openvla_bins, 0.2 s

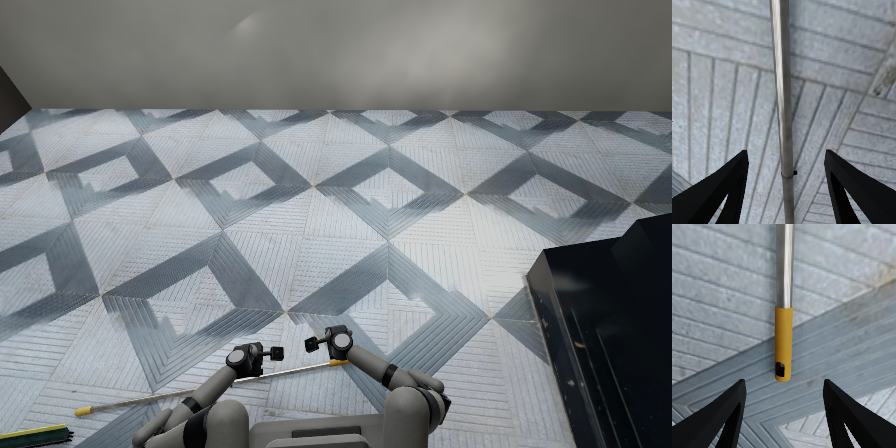R 3 454 1256, 0 68 74, -19 -72 66, 54. L -278 505 1233, 6 66 75, 13 73 -67, 54. Camera 1359, -3 -67 -74

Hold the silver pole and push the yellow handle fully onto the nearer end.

128 128 128 127 128 128 156 128 128 128 129 129 129 156
